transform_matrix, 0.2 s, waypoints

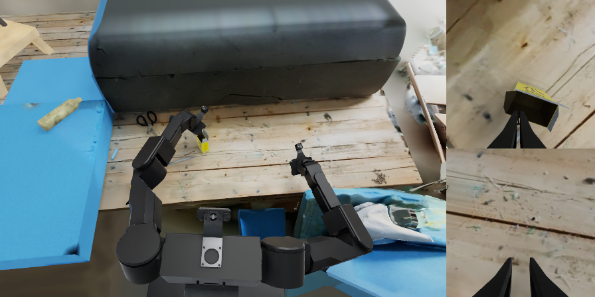R 517 -343 133, 62 20 -76, 31 -95 0, 17. L 679 125 145, 29 -23 -93, -60 -80 1, 3. Camera -168 -41 1265, 55 3 -83, 5 -100 0
right matrix: 0.725 0.310 0.615 0.517 0.236 -0.951 0.201 -0.343 0.647 -0.001 -0.762 0.133; gripper: 0.017
left matrix: 0.748 -0.597 0.289 0.679 -0.551 -0.802 -0.230 0.125 0.369 0.013 -0.929 0.145; gripper: 0.003

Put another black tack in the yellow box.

right matrix: 0.724 0.311 0.615 0.517 0.236 -0.950 0.202 -0.341 0.647 -0.001 -0.762 0.132; gripper: 0.018
left matrix: 0.743 -0.609 0.278 0.678 -0.569 -0.793 -0.217 0.120 0.352 0.003 -0.936 0.132; gripper: 0.000
